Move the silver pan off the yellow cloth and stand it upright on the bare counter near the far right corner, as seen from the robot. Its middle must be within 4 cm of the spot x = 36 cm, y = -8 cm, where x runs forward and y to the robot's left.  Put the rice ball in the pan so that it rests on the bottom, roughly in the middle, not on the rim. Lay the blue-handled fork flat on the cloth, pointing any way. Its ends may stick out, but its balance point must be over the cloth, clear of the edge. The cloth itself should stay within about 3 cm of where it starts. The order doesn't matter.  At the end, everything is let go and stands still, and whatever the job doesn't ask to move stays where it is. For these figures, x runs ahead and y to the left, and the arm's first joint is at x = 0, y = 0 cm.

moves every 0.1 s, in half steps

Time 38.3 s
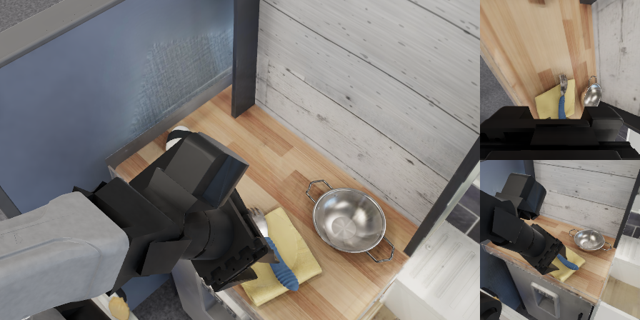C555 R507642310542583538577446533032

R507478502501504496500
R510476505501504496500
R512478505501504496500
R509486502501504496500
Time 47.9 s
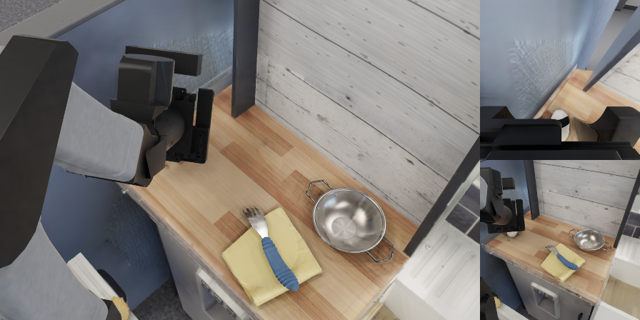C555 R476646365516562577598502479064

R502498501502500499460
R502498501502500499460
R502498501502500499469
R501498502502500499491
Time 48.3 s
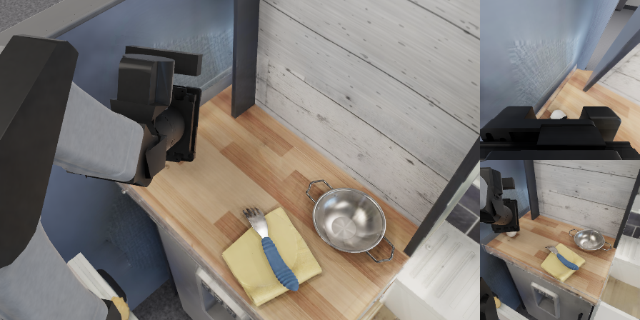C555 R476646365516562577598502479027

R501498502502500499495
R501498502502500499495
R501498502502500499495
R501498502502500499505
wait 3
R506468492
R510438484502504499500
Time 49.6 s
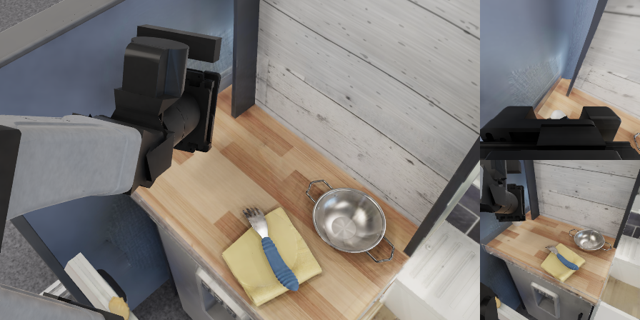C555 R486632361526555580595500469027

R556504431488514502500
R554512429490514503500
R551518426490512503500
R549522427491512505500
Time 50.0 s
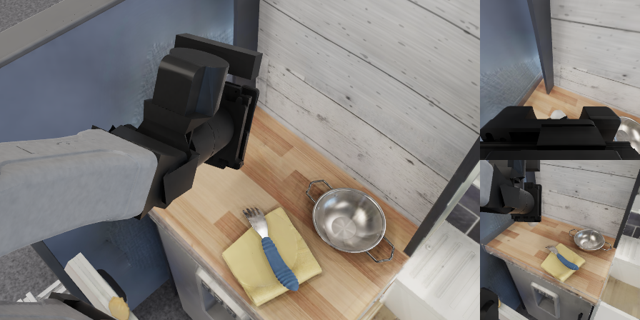C555 R499630352537554576590499457027

R546520432493510504500
R547520435495510504500
R548520437495510504500
R547518440497510503500
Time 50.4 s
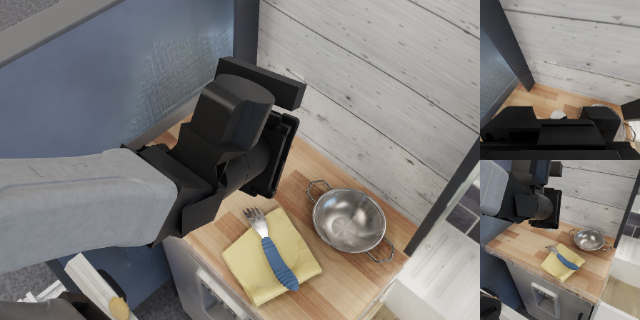C555 R511631343546555570584498446027

R548516444499510502500
R548518446501510502500
R550518451501508502500
R546520459502508499500
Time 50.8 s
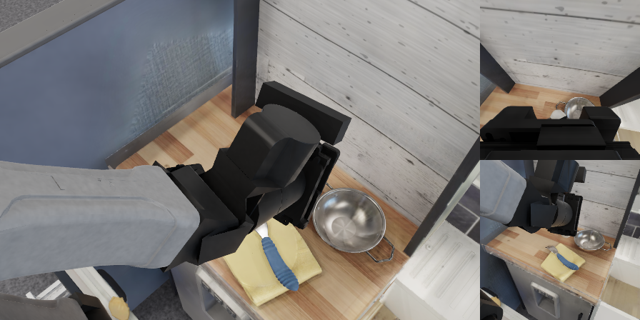C555 R522632333554555564578498437027

R540518467502504499500
R534510475504502499500
R528508481504502499500
R523504487
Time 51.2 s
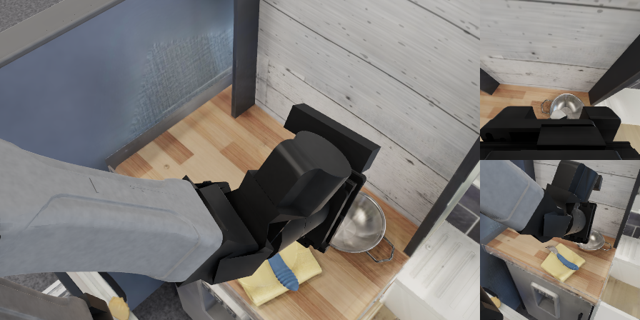C555 R528635327558555561574498432027

R513500496503498497500
R512498498
R513496500503498497500
R515500495
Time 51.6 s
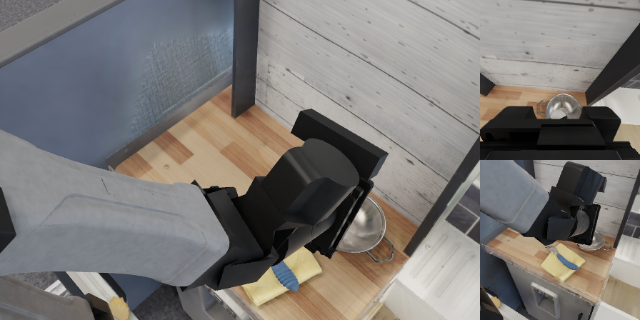C555 R530635326559554560573497431027

R517500493504500499500
R517496495
R518494499505500496500
R513492502
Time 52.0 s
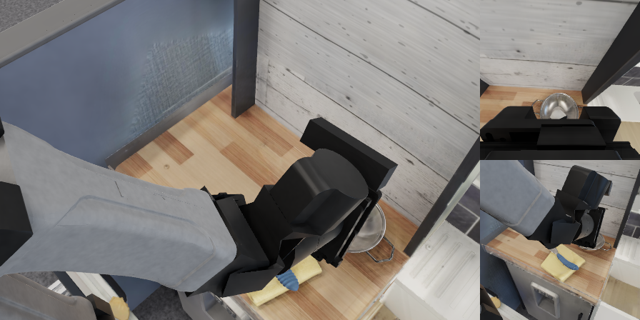C555 R532636324560554559571498429027

R510492505
R506492506
R504494505
R504494505
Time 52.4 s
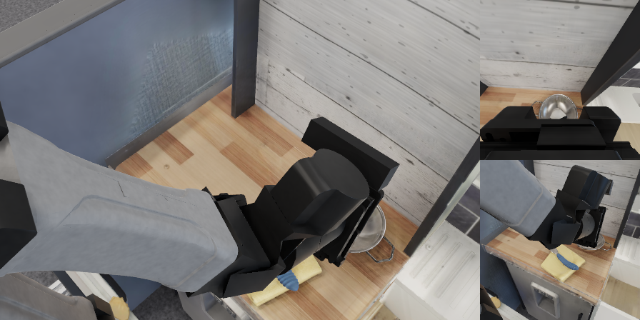C555 R533635324561553559571497429027

R502496506
R501496504
R501496504
R503496503
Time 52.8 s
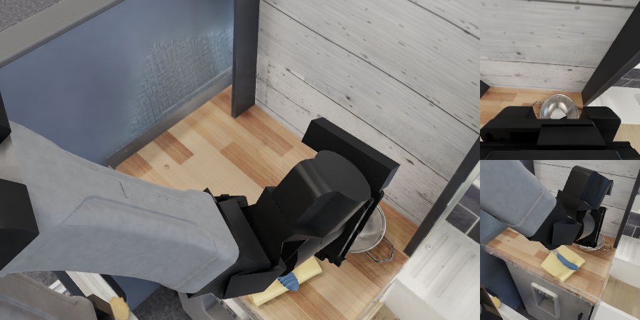C555 R533635324560552560571498430027

R502496501
R502496501
R504496501
R502498501
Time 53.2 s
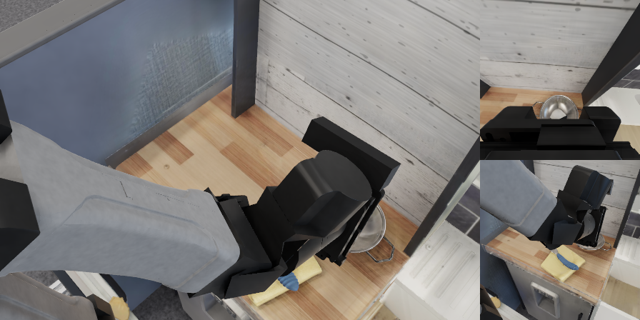C555 R533635325560552561572498430027

hold
hold
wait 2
R513508515497498505500
R527514527496496507500
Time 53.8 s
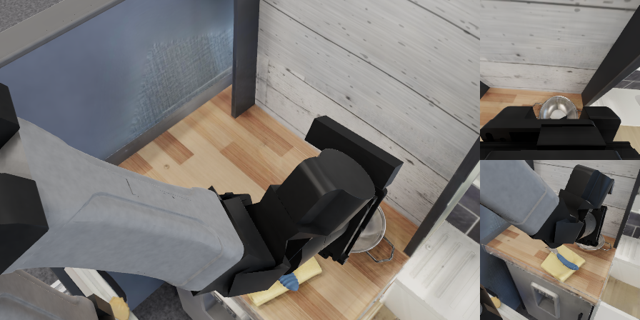C555 R535635326560553561572498430027

R525512526497496505500
R517516522496496507500
R506522519496494507500
R508528520495494510500
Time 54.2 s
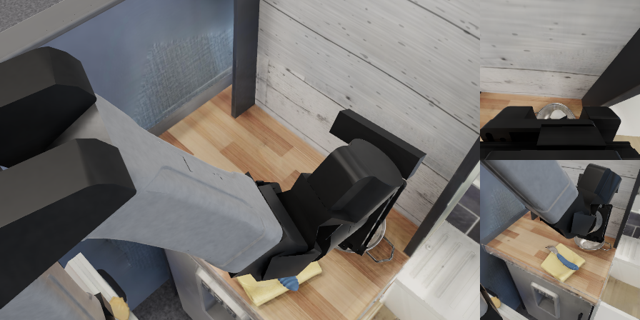C555 R540638329558555560572499431027

R503524518496496507500
R495522512496496507500
R489520505496496507500
R489522503496498507500
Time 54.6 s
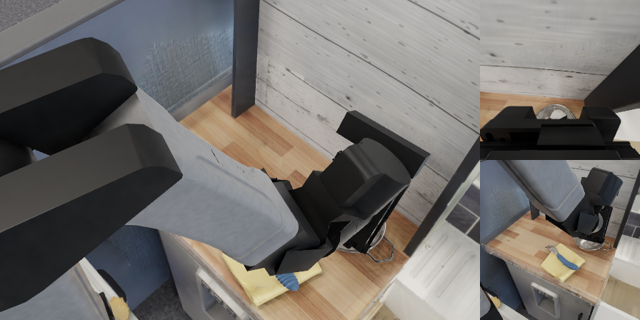C555 R540641330556558560573500432027

R488520502496498507500
R488522502496498507500
R488520502496498507500
R488516502498498507500
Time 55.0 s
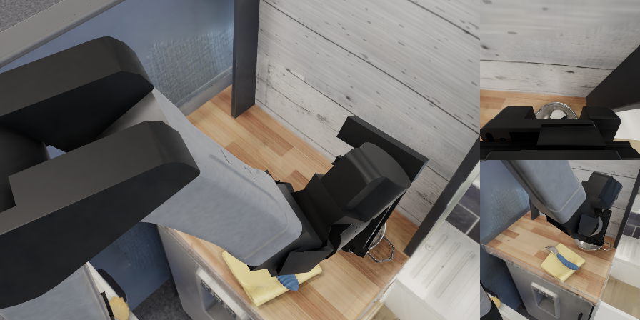C555 R540643329554560559573501432027

R490510503
R490506503
R490506503
R490506503
R490506503
R490506503
R492506502
R492506502
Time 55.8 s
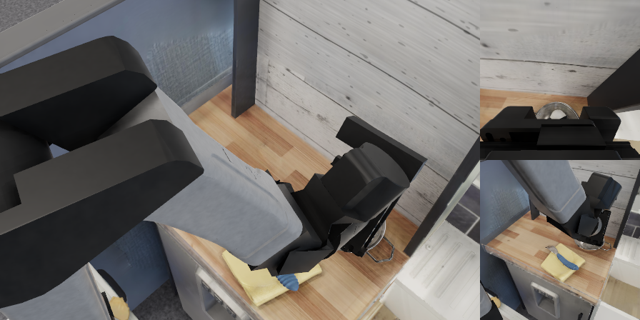C555 R539644330553560560574502432027

R494506500
R496504499
R495504497
R497504497
R498502499
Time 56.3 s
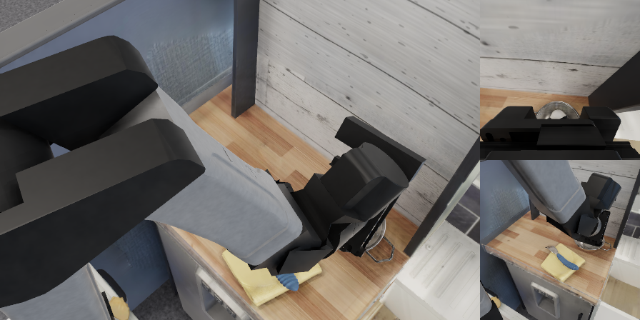C555 R539644330553561560574502432027

hold
hold
hold
hold
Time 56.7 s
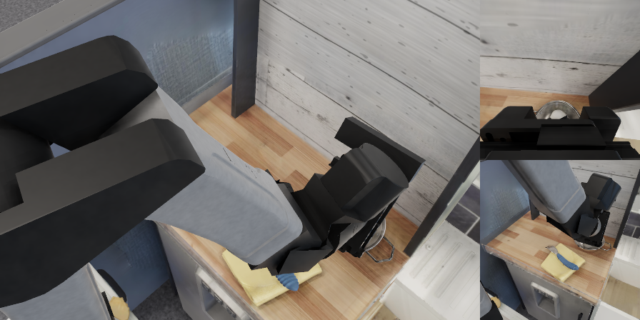C555 R539645330552561559574502432027

hold
R500498500500500500517
R499498498500500500517
R499498498500500500515
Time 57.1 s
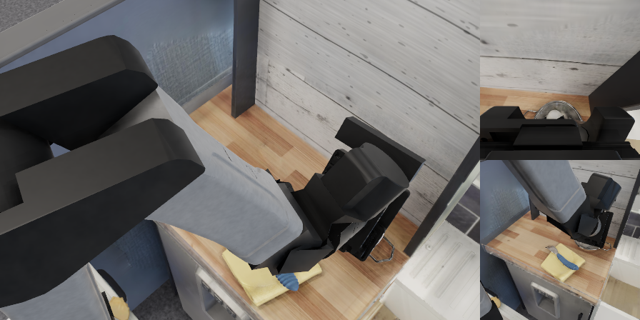C555 R539644330552561559574502432046

R499496498
R490478486499500498512
R480460477499500498512
R463432461501500498507
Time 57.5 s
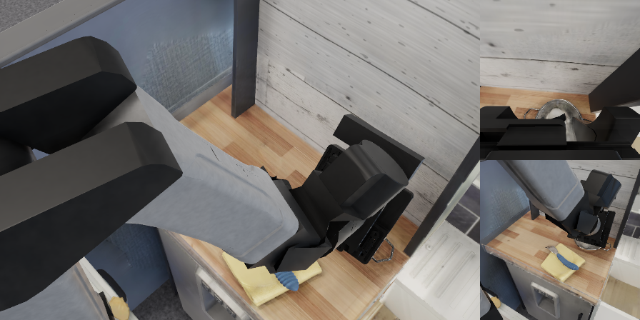C555 R537641329552561560574503433059

R451416448
R434426443
R418446443494498508500
R415478455491498513500
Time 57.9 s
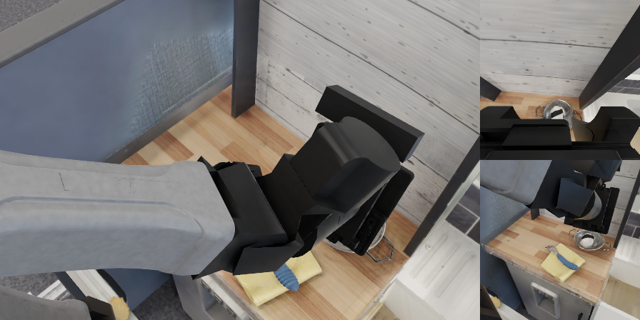C555 R532622324557555562574500432055

R425496460490498516500
R447516470490500516500
R464526478491500513500
R478524484494500508500
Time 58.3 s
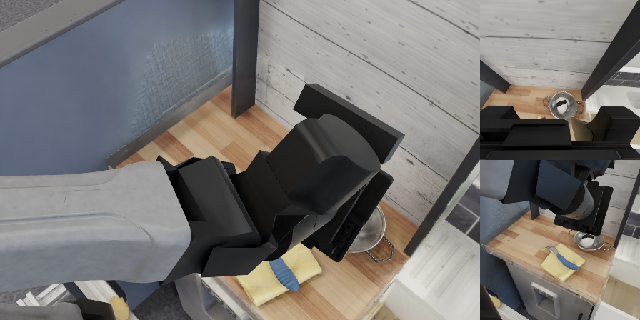C555 R525621321553559561574503433055

R488516487495500504500
R490514488
R492512488
R493510490
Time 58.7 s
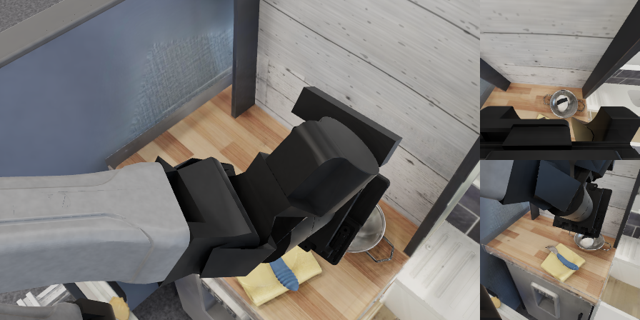C555 R525622320552560560574503433055

R495508491
R496506495
R499504498
hold
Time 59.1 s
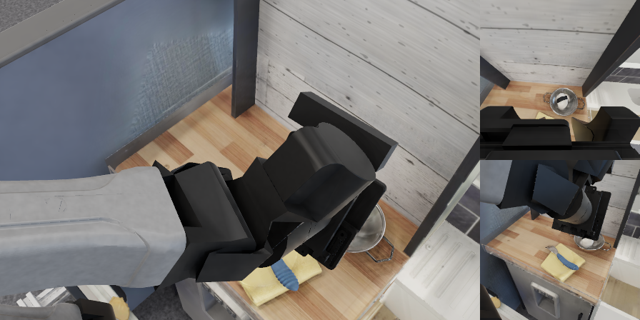C555 R524623319552561560574502433055

hold
hold
hold
hold
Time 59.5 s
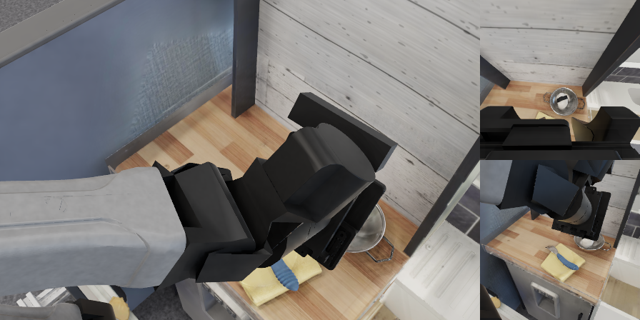C555 R524623319552561560574502433055

hold
hold
hold
hold
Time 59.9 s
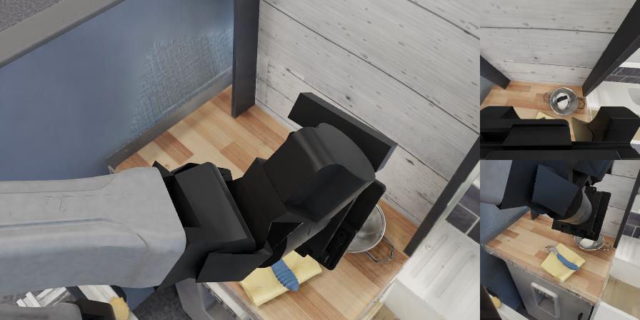C555 R524623319552561560574502433055

hold
hold
hold
hold
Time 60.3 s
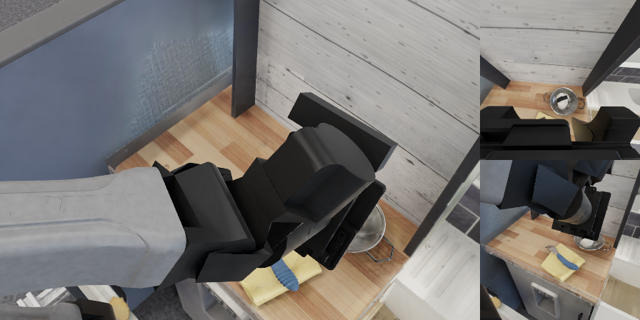C555 R524623319552561560574502433055

done
